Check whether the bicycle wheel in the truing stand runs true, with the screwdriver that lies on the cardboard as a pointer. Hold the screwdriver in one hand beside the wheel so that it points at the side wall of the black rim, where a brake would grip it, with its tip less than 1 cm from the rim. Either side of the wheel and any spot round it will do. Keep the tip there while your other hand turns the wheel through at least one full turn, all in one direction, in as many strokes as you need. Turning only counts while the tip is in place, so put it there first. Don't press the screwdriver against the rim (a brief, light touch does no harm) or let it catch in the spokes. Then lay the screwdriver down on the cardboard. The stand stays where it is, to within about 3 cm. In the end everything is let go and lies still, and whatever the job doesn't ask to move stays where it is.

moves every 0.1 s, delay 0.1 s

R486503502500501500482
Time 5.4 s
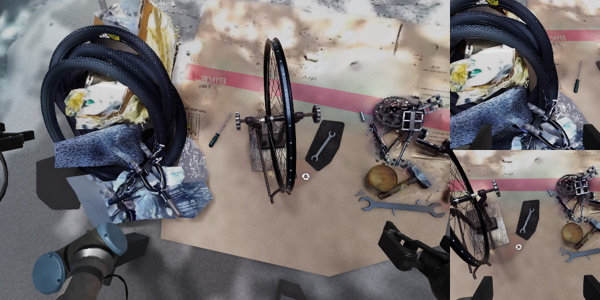C575 R573617238511588546597501474088 L361617296513587547596500473088

R472506505500501500482
R448514511500502500483
R436519515501502499500
R427524519501503499500
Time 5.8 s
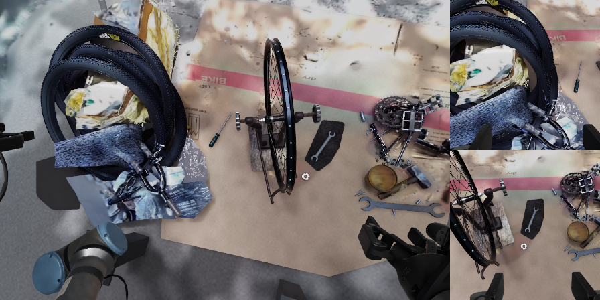C575 R558621242512588546596501472070 L361617296513587547596500473088

R429526521501503499500
R431530525500503500500
R432533527500503500500
R435536529501503499500
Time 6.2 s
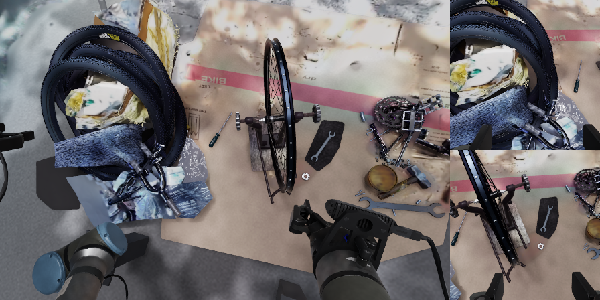C575 R533631250514588546595501469070 L361617296513587547596500473088

R437538530501503499500
R440541532501503499500
R441542533
R443545534501503499500
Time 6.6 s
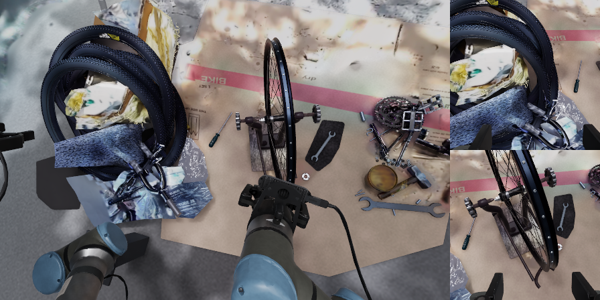C575 R508647263517587547594501465070 L361617296513587547596500473088

R445546535
R448549536501503499500
R449549537500503500500
R452552537500503500500
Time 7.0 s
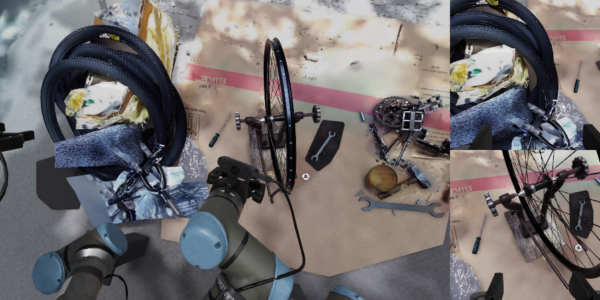C575 R492663275519586547592500462070 L361617296513587547596500473088

R453552537500503500500
R455555536501503499500
R456556537501503499500
R459559536501503499500
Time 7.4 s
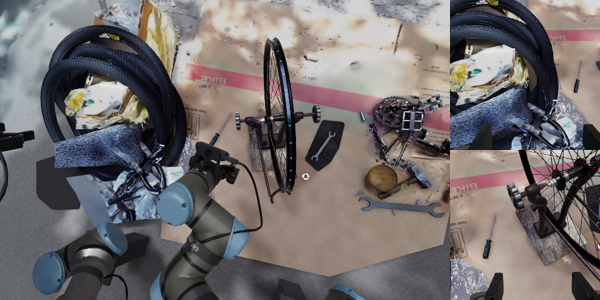C575 R475682288521586546591500458070 L361617296513587547596500473088

R461560536
R464562535501503500500
R466563534501503500500
R468566533501504499500
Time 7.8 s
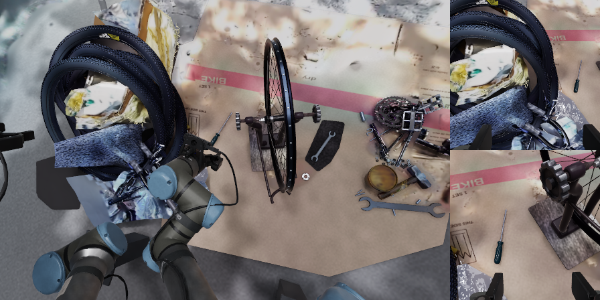C575 R462704301523586547589501455070 L361617296513587547596500473088

R470567532501503499500
R472569530501503499500
R474570528
R477572526500503499500
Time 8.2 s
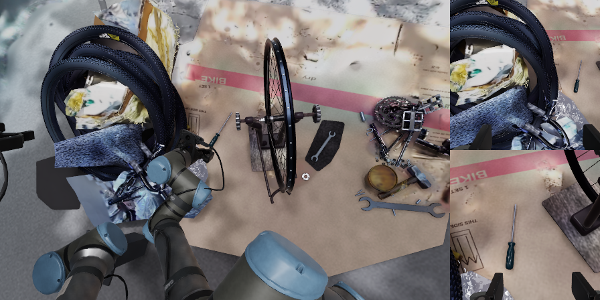C575 R450732313525585547588500452070 L361617296513587547596500473088

R479573525500503499500
R482575521501504499500
R484576519501503500500
R489568513501503500500
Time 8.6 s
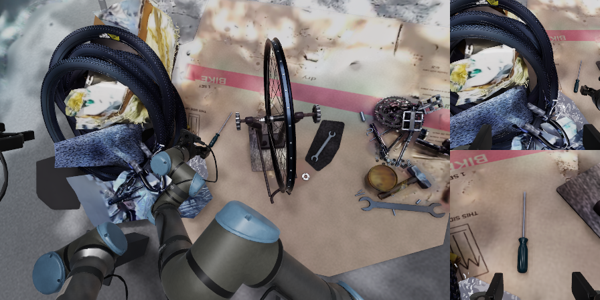C575 R443759321528584546586500448070 L361617296513587547596500473088

R491560510
R496541505500502499500
R497529503
R499513501
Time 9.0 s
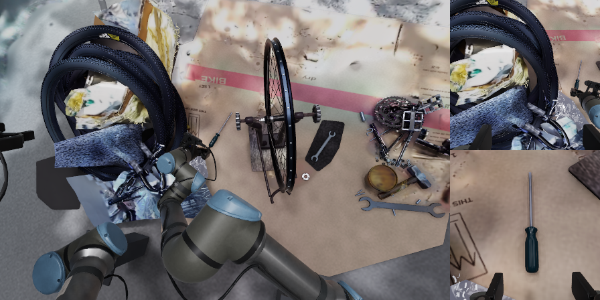C575 R442772323529584546584500446070 L361617296513587547596500473088

R499507500
hold
hold
hold
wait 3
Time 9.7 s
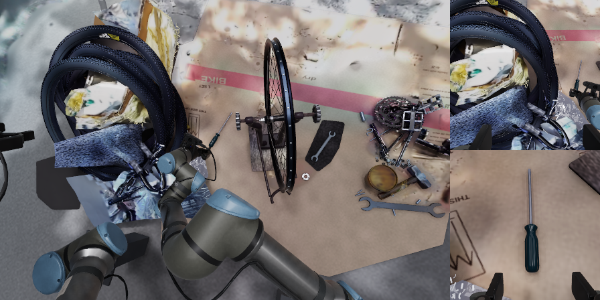C575 R442774323530584546584499446070 L361617296513587547596500473088

hold
R504505507501500500482
R508510513501500500482
R515518523501500500483
R518522527
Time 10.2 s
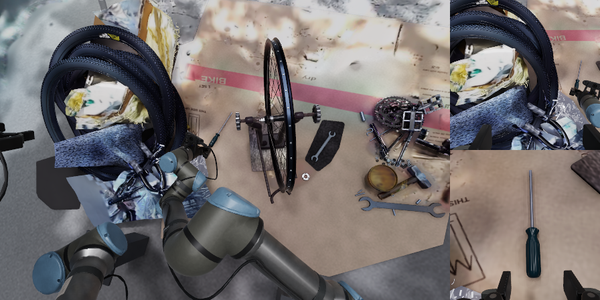C575 R445778328529583547584500446052 L361617296513587547596500473088

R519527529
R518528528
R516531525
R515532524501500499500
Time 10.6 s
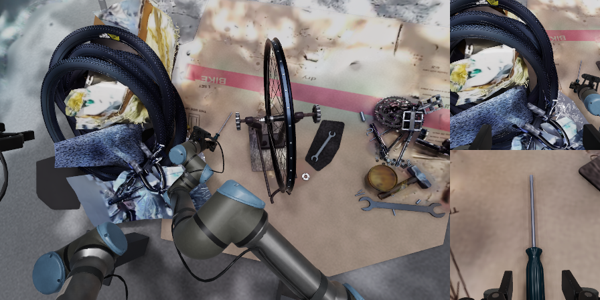C575 R450787337529583547584500446052 L361617296513587547596500473088

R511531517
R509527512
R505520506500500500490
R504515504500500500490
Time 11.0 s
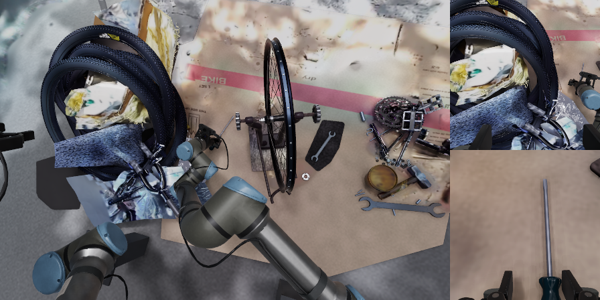C575 R453796342530582548584500446053 L361617296513587547596500473088

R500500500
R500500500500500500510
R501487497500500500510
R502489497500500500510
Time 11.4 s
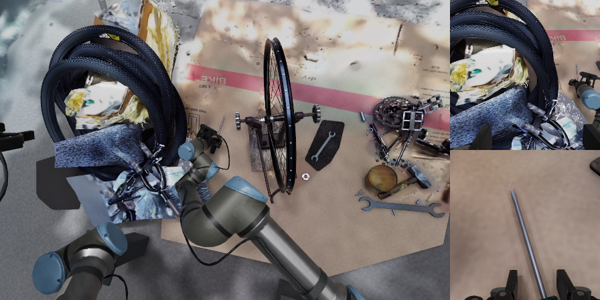C575 R455796341531582548584499446053 L361617296513587547596500473088

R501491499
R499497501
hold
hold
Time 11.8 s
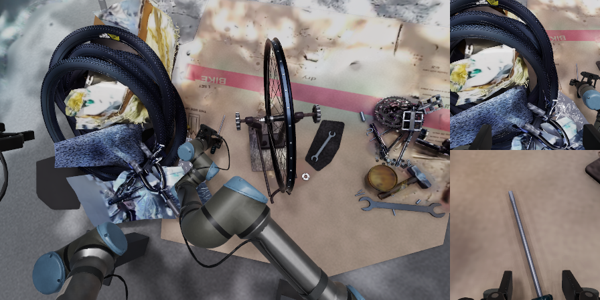C575 R455795341531582548584500446053 L361617296513587547596500473088

R499498500500499500500
R499499498500498500500
R499499498500497501500
R499500497
R499500498500497501500
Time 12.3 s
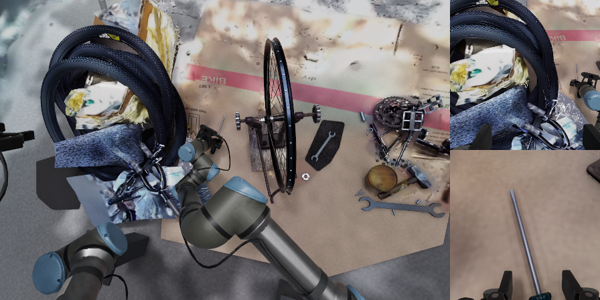C575 R454794340529583549586500449053 L361617296513587547596500473088

R500500498
R499499498500497501500
R499499498
R499500497500497501500
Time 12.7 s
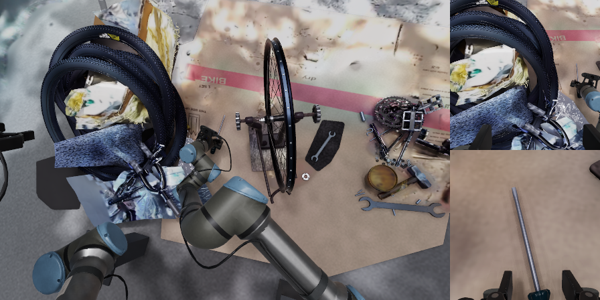C575 R454794339526583549587501451053 L361617296513587547596500473088

R500500498500497501500
R499500497500496501500
R499500498
R500500498500497501500
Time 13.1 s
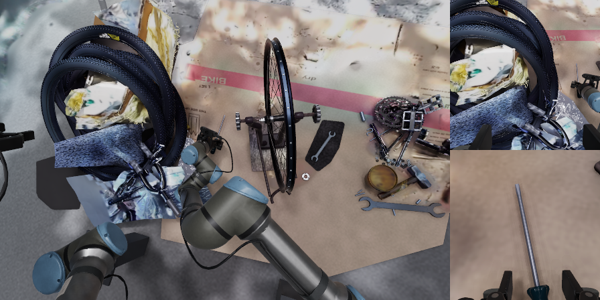C575 R454795338524583550589502455053 L361617296513587547596500473088

R499500498
R499500497500497501500
R500500498500497501500
R499500497500497501500
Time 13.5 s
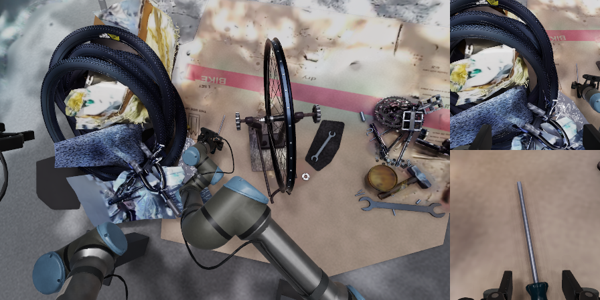C575 R454795337521583551591503458053 L361617296513587547596500473088

R499500498500497501500
R500500498
R499500498501497501495
R500501498501497501495
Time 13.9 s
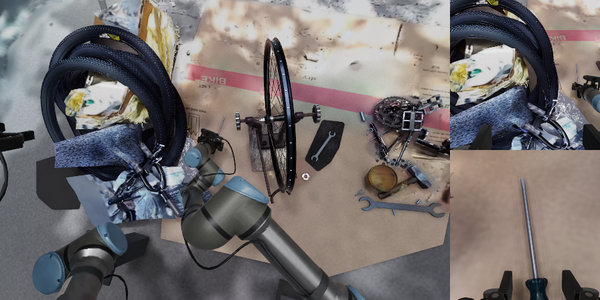C575 R453795336519583552592504460052 L361617296513587547596500473088

R499501498500496501495
R500502497500497501500
R500502497500497501500
R500501498500497501500
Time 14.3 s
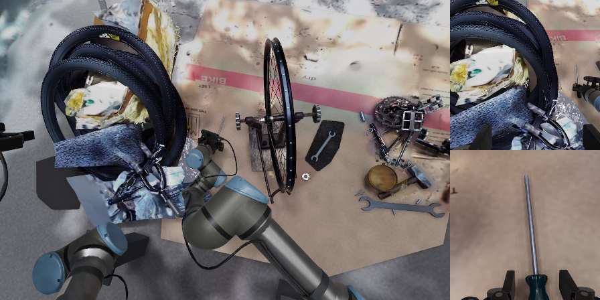C575 R453795335515583553593506465047 L361617296513587547596500473088

R500502498500497501500
R501502498500497501500
R500502498500498501494
R501503498500498500494
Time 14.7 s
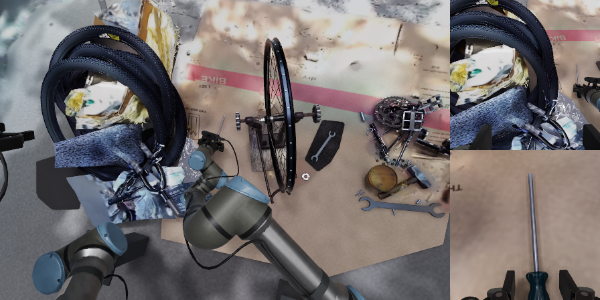C575 R453795335512584554594507468047 L361617296513587547596500473088

R501503499500499500494
R501504499
R501506498499499500500
R501505498
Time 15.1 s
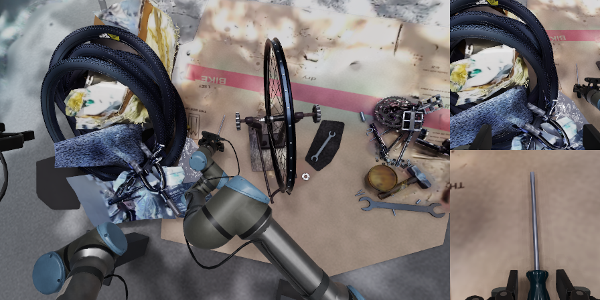C575 R452796335511584554595507469041 L361617296513587547596500473088

R501504499
R502503499
R502503499
R502502499
R502502499
R501502499
hold
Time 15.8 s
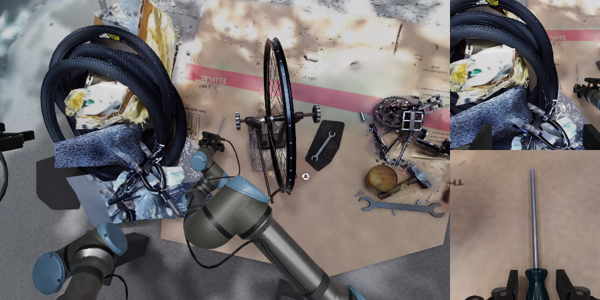C575 R453796334511584554595507470041 L361617296513587547596500473088

hold
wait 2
R500502500
R500505501
R500506501
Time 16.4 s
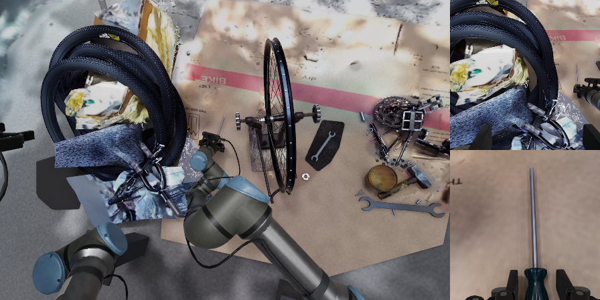C575 R453797334511584553595507470041 L361617296513587547596500473088

R500506501
R500504500500500500460
R500503500501500500460
R500501500501500500460
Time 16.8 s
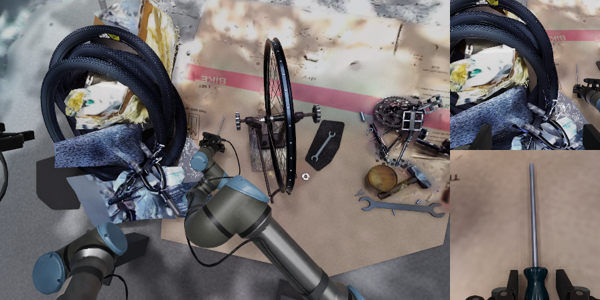C575 R453799334511584554595507470025 L361617296513587547596500473088

R500501500500500500474
R500501500500500500476
R500501500500500500476
R500500500500500500476
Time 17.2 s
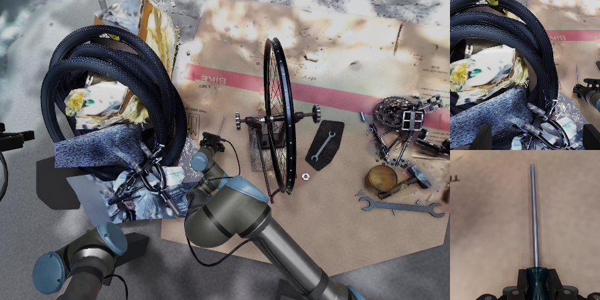C575 R453799335511583554595507470024 L361617296513587547596500473088

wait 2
R500491500
R499481500
R499459502
R497443505
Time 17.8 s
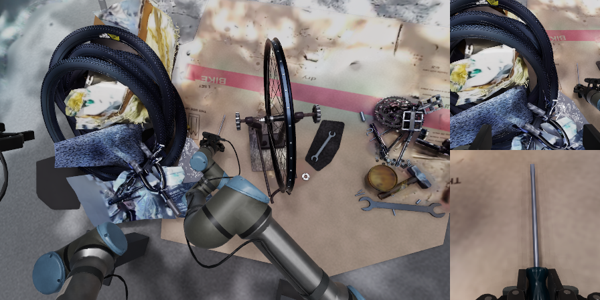C575 R453794334511584554595507470024 L361617296513587547596500473088

R497428505
R497423506
R499419505
R499419506
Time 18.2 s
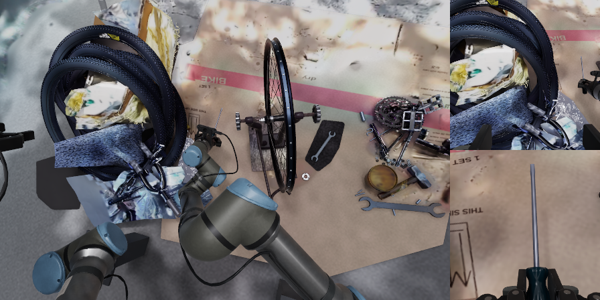C575 R452768336511584554595507470024 L361617296513587547596500473088

R501419505
R501418505
R503419504
R504419504
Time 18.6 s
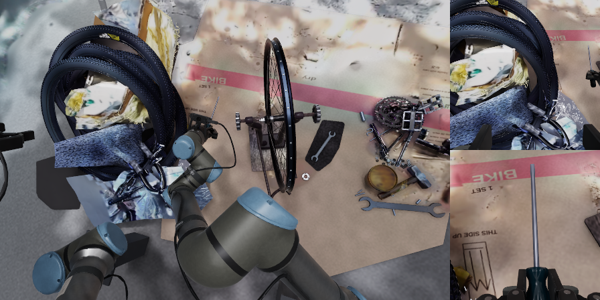C575 R453736338511584554595507470024 L361617296513587547596500473088

R506420504
R507420504
R509420504
R510419505
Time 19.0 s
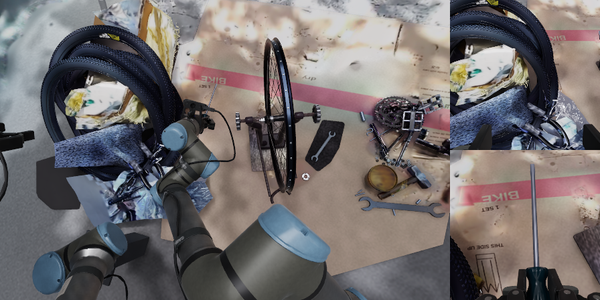C575 R455712338511584553595506470024 L361617296513587547596500473088

R514419505501496500490
R515419505502493499490
R519421505504487497490 L508501502499500499474
R520421505505485497490 L517503504499500497474
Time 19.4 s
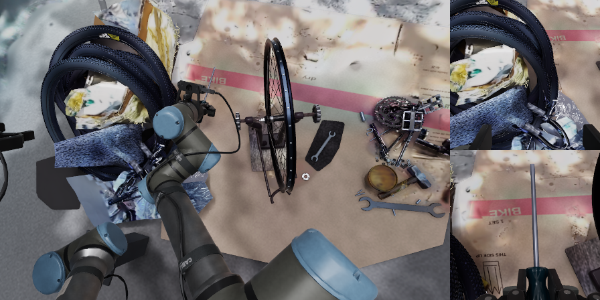C575 R461680340507582557598505480024 L362617296514587547596500473078

R525423506506482496490 L536505509497500495476
R528424505506482496490 L548507512497500493492
R533427506506480495490 L565510516495500490500
R536428505506480496490 L571511518495500488500
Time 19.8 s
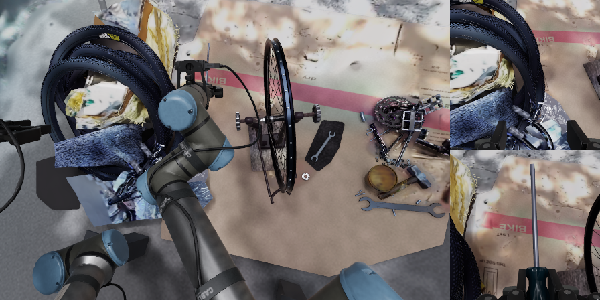C575 R470657342499578562600501500024 L377620300520587544596491473062

R542432507506479495490 L577512519493501487500
R546434506507479495490 L576511519493501487500
R553440508507477495490 L577510519493500487500
R556443507507477495490 L577511519494500486500
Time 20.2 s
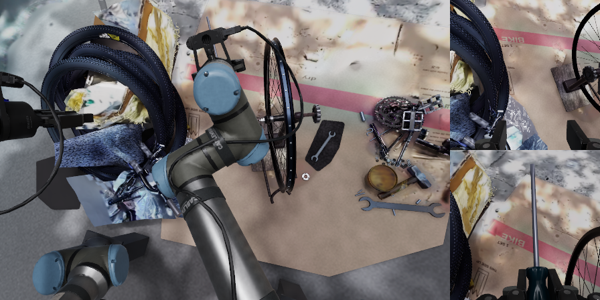C575 R486635344487574566596493527024 L405624307535586536593473474062

R562450509507476495490 L577511518493500486500
R565456508508476494490 L577511518493501485500
R570467509508474494490 L577510518492500485500
R573474509508474494490 L578511518493500484500
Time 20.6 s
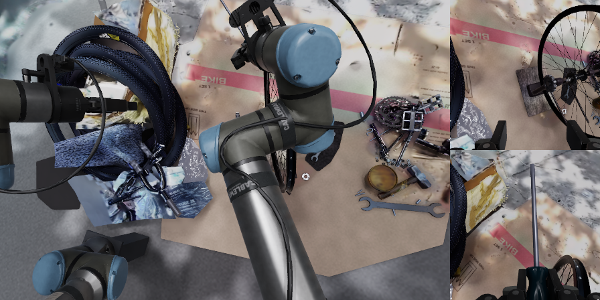C575 R509619347471570565582483554024 L433628313551581529586455477062

R576486511508474494490 L578511517492500484500
R576495511508474493490 L578511516492501483500
R575507512508473493490 L577511516491501482500
R574514512508472493490 L577511516490501481500
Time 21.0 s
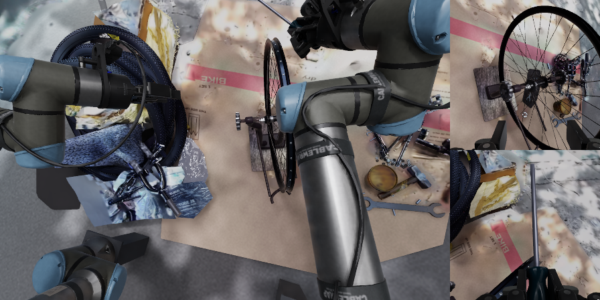C575 R536616351456567560558471576024 L461632319567571520574435483062

R570528513508472494490 L578511516489500479500
R566534513509472493490 L578511515489500478500
R557547513509471493490 L578512513488500476500
R550553514509470493490 L578511512488501475500
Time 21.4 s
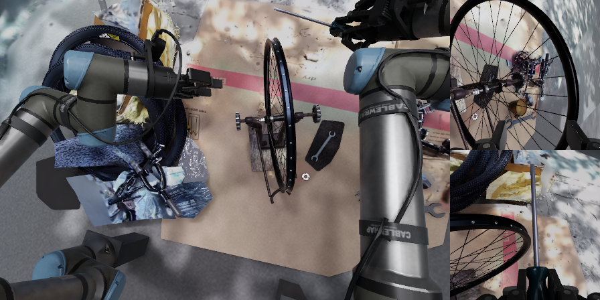C575 R561628355442566548526459587024 L489636325584553512554416493062

R533555513506478495490 L567510510489501479500
R522550511504487497490 L556509508492501485500
R508537507501496499490 L537506504496500493500
R504526505 L527505502499500497500
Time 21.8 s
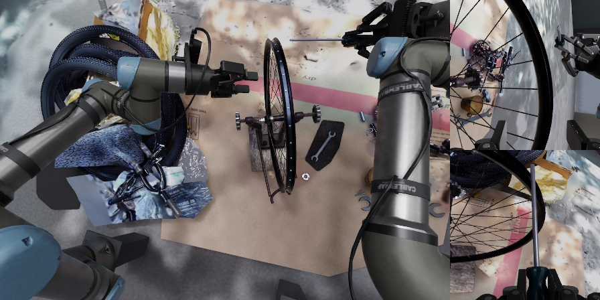C575 R570647359436566539505453588024 L510639328594535506535406502062

R500512503 L513503500
R500506501 L506502501
hold
hold
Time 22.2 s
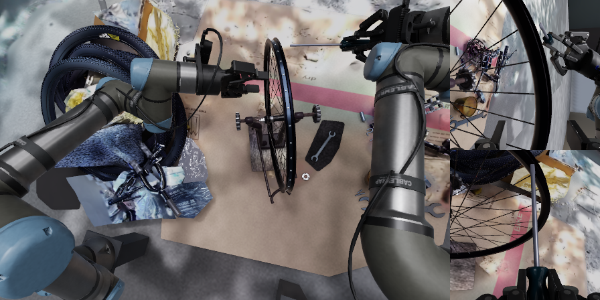C575 R570650360436566539505453588024 L513640328594534506534406502062

hold
R497501499 L507501500
R495503498 L514501500
R492504497 L524502500
R492501497 L528503500500501501500
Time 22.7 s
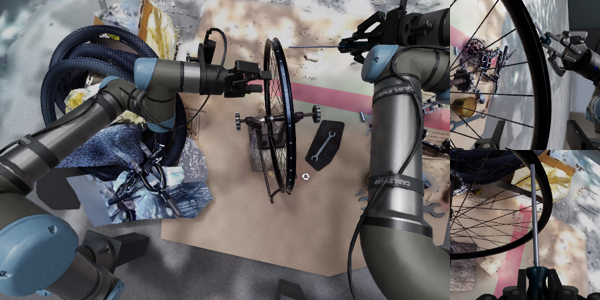C575 R569652360436566538505454588024 L518640328594534506534406502062

R493500497 L527504500
R494499498 L522503500
R496498499 L515503500
R497498500 L511501500
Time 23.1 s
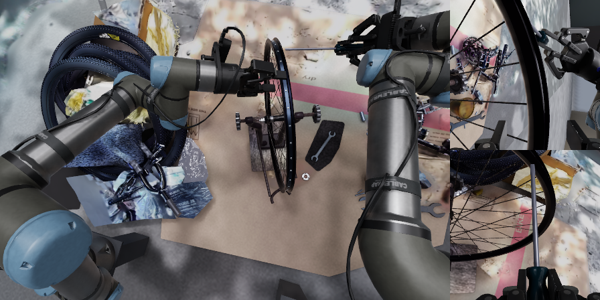C575 R567652359436566538505454588024 L526641328593535506535406502062

R499497500 L505501500
R499497499 L502500500
R500497499
R500497499
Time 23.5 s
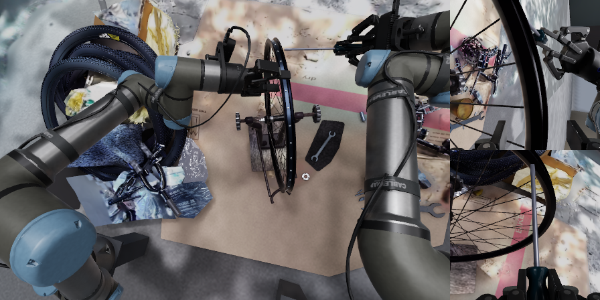C575 R566652359436566538505453588024 L527641328593535506535406502062

R500498500
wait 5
R500499501 L507502500
L513503500501501500500
L519503500
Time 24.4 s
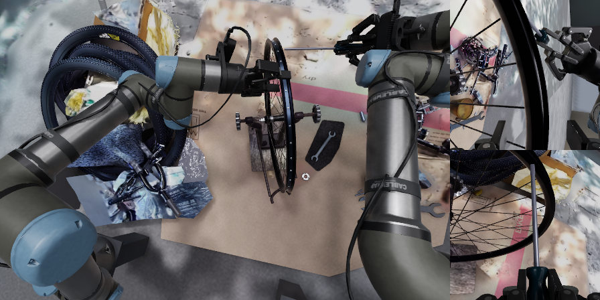C575 R566651359436566539505453588024 L529642328593535505535406502062

R500501500 L519502500
L515502492504500500500
L511502484507501500500
L506504466515502501500
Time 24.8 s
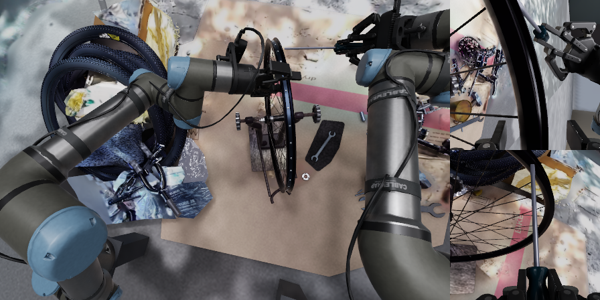C575 R566651359436566539505453588024 L535644326593535506535407497062

L505503455520503502500
L505510441526503502500
L505515438528503503500
L505523436529503503500
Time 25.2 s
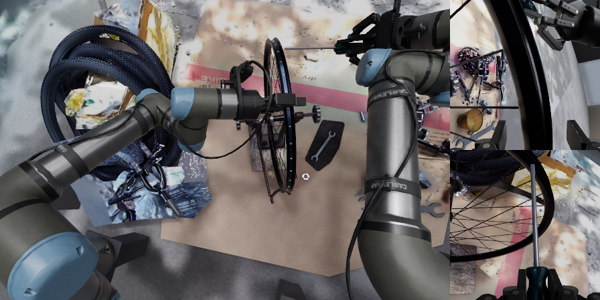C575 R566651359436566539505453588024 L536648308593535513537412470062

L504526439529504504500
L504534443529504504500
L504538446529503504500
L504545451529503504500
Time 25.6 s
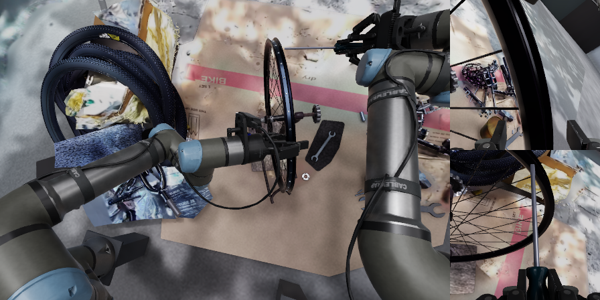C575 R566651359436566539505453588024 L538659286592533522539431439062

L503550454529503504500
L503556460529503505500
L502558464529502505500
L502562471528501506500
